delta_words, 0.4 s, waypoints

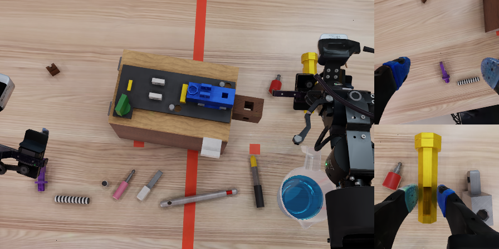R 225 763 264, 3 87 50, 100 0 -4, 22. L -251 638 156, 13 87 48, 95 3 -32, 82. Camera 819, 0 97 24, 100 0 0

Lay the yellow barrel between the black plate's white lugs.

R right 4 near 2 cw 1 close 22 L right 0 close 1
